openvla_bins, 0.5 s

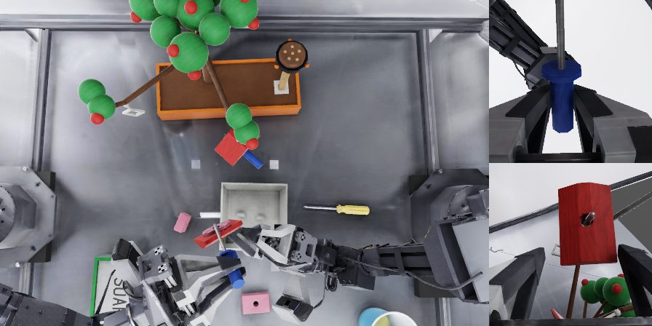R -9 113 658, -85 -33 -41, 47 -10 -88, 56. L -13 139 536, 91 -41 9, -28 -75 -60, 13. Camera 883, 2 -14 -99

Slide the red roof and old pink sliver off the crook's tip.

114 123 121 128 128 128 255 128 128 128 128 128 128 0
